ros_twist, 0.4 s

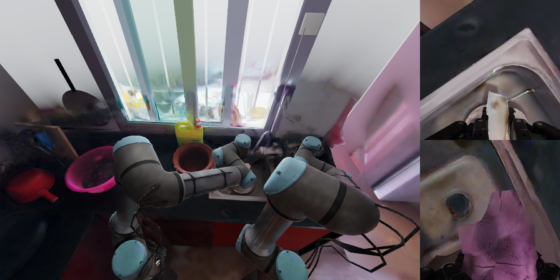R 469 -464 236, 0 0 -100, -90 44 0, 80. L 440 -125 245, -5 3 -100, 57 82 0, 25. Camera -99 0 1113, 70 3 -72, 5 -100 1

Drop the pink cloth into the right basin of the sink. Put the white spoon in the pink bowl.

right_twist: {linear: {x: 0.077, y: -0.128, z: 0.012}, angular: {x: -0.01, y: 0.00, z: 0.70}}
right_gripper: {position: 0.041}
left_twist: {linear: {x: -0.022, y: 0.172, z: 0.155}, angular: {x: 0.00, y: 0.00, z: 0.00}}
left_gripper: {position: 0.000}
